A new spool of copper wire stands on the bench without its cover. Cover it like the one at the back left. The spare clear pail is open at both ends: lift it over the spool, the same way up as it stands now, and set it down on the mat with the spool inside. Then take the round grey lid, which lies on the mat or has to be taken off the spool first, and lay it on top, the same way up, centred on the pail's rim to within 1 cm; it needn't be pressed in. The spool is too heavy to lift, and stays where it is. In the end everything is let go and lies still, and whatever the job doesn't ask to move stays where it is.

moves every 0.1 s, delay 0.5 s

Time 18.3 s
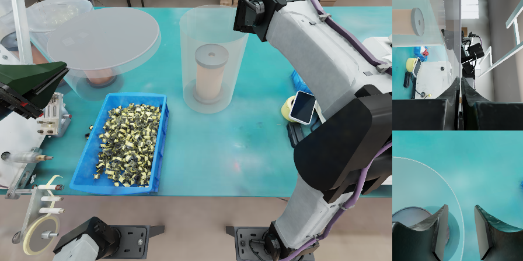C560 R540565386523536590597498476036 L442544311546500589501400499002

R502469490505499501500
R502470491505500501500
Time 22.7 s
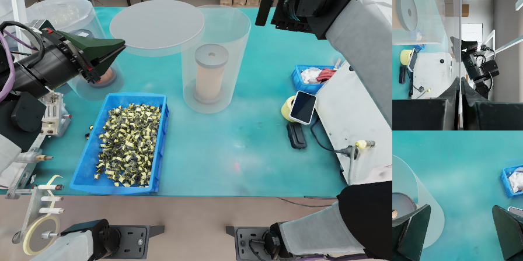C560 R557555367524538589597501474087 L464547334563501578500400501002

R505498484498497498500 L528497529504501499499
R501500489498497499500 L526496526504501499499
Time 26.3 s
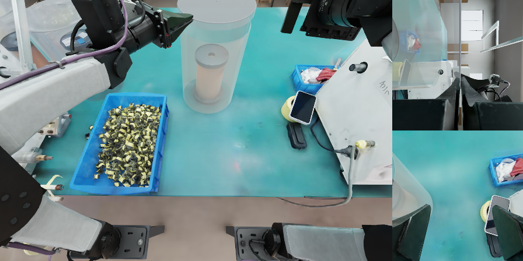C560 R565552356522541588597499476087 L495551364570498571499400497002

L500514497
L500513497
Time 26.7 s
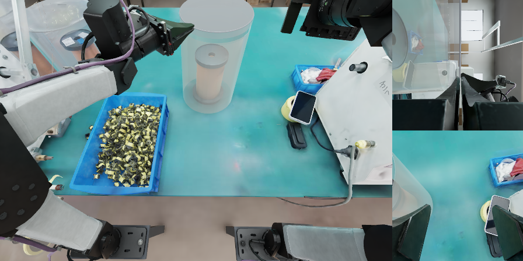C560 R565552356522541588597499476087 L495558365570498571499400498002

L500515497496500501508
L500513498497500501506
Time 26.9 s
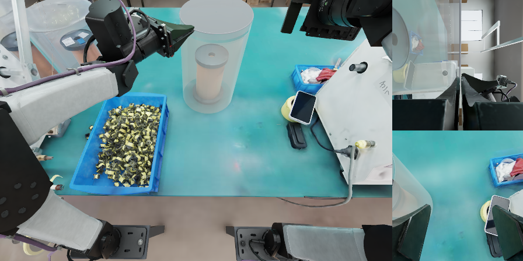C560 R565552356522541588597499476087 L495558365570497571499400497002

L500509498
L500504499
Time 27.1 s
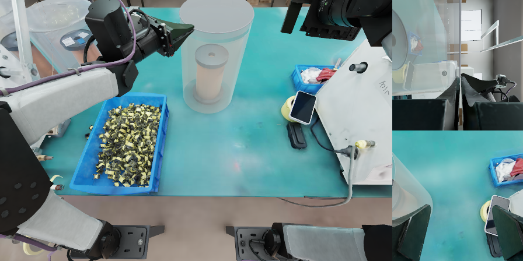C560 R565552356522541588597499476087 L495558365570496571499400496002

L500502499
hold
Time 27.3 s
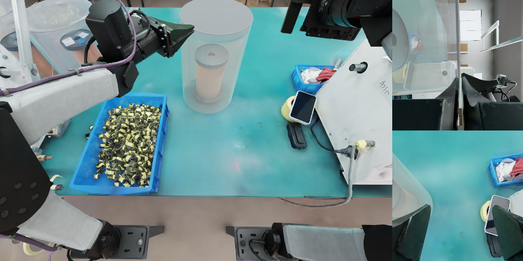C560 R565552356522541588597499476087 L495559365570497571499400497012

L494500493
L489499487
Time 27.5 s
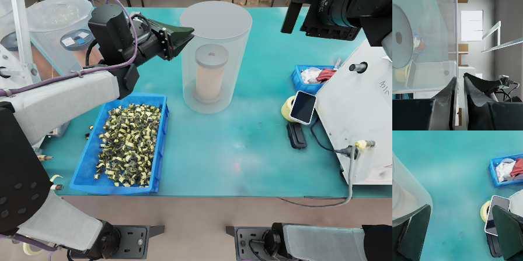C560 R565552356522541588597499476087 L495561365570498571499400499010

L481496479
L477494474
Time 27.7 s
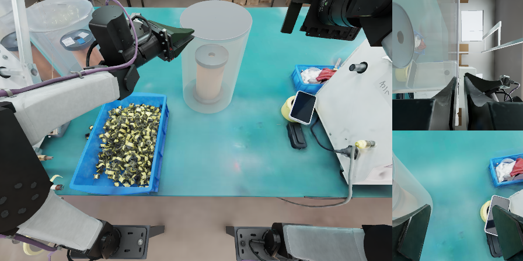C560 R565552356522541588597499476087 L495561365570499571499400499010

L479492477
L481485479
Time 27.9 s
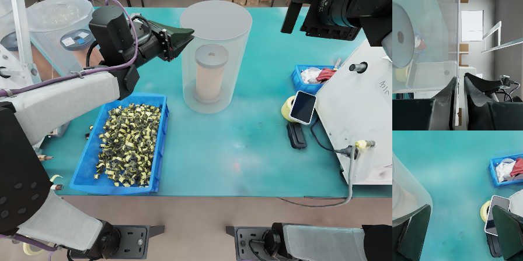C560 R565552356522541588597499476087 L495561364570498571499400498010

L485485479
L487489480499503501500
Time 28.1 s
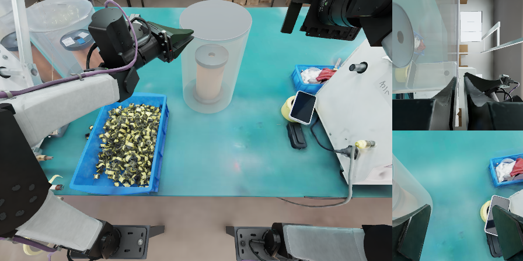C560 R565552356522541588597499476087 L494562362570498572499400498009

L488491481498502501500
L490493484497502501500
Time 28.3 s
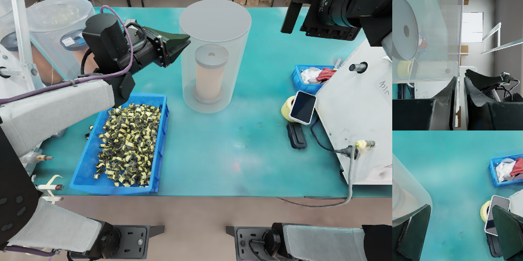C560 R565552356522541588597499476087 L490562360569499573499400499009

L491495485497503501500
L490495486498503501500
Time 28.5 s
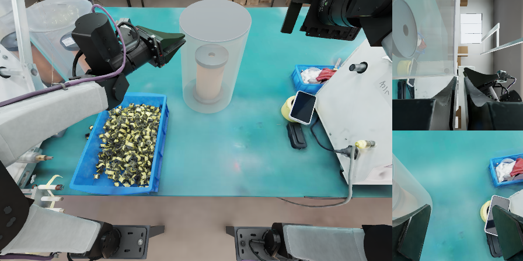C560 R565552356522541588597499476087 L489560358569497573499400498009

L490496485498502501500
L491495485498502501500
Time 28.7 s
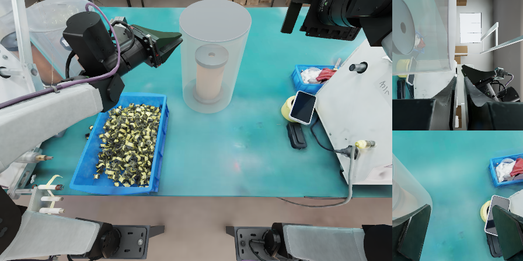C560 R565552356522541588597499476087 L487559356569497573499400497009

L493494487498502501540
L495494490498502501540
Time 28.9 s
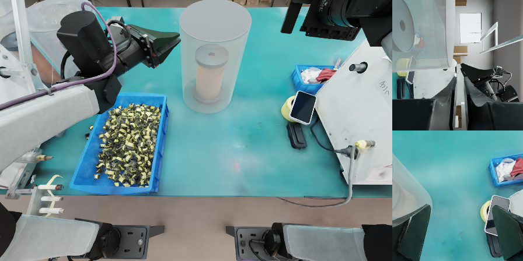C560 R565553356522542588597499476087 L486558355569497573499400497009

L496497491498502501540
L496498492498502501539
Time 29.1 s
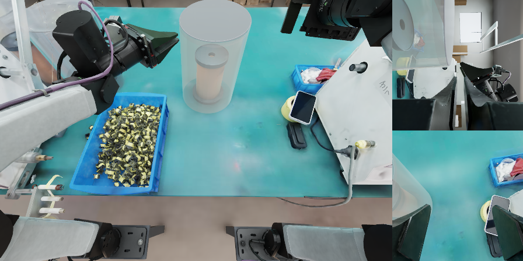C560 R565553356522542588597499476087 L485558354569497573499400497009

L496497492498502501532
L496497492498502501514
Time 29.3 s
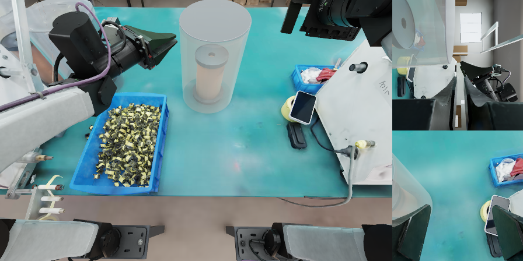C560 R565553356522542588597499476087 L484557353569497573499400497025

L497497493
L499498495
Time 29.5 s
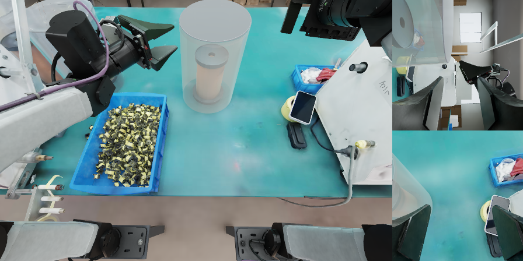C560 R565553356522542588597499476087 L484557353569497573499400497051

L500501498
L500502500
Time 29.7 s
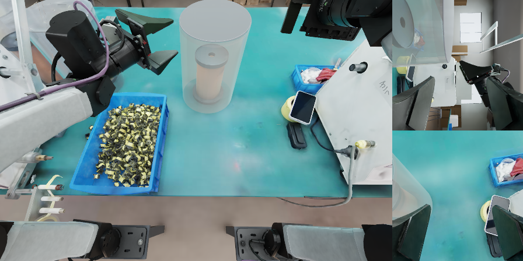C560 R565553356522542588597499476087 L484557352569498572499400498086

hold
hold
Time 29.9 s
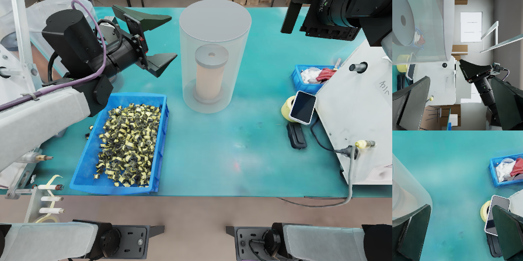C560 R565553356522542588597499476087 L483556351569498572499400499086

hold
hold
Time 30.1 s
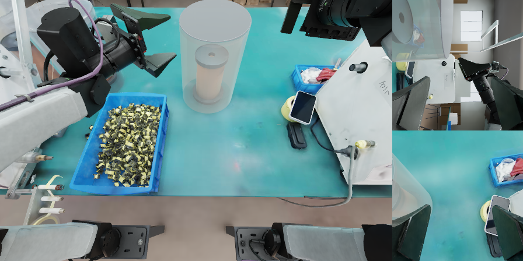C560 R565553356522542588597499476087 L483556350570499571499400499086

hold
hold
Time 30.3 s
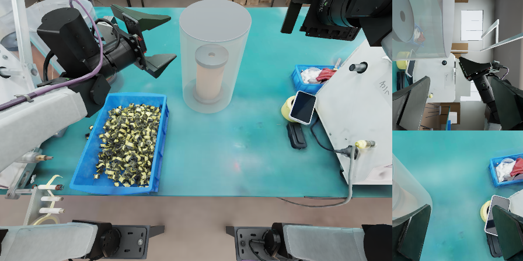C560 R565553356522542588597499476087 L483556350570500571499400500086

hold
hold
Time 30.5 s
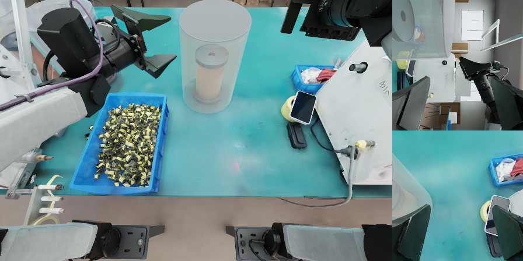C560 R565553356522542588597499476087 L483557350570500571499400500086

hold
hold
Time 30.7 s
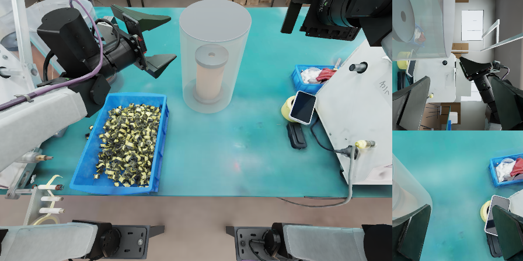C560 R565553356522542588597499476087 L483557350570500571500400500086

hold
hold
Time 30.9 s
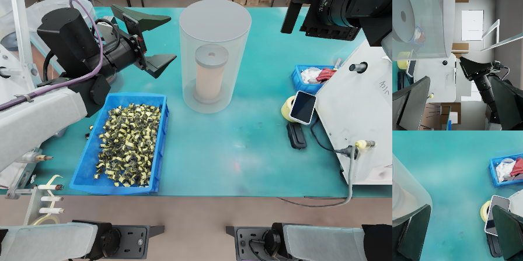C560 R565553356522541588597499476087 L483557350570500571500400500086

hold
hold
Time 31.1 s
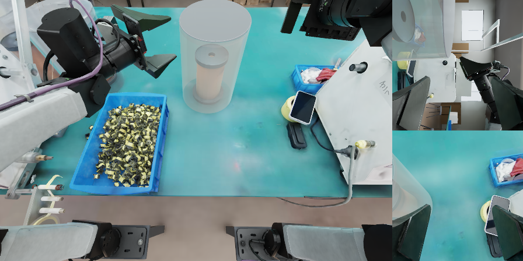C560 R565552356522541588597499476087 L483557350570500571500400500086

done
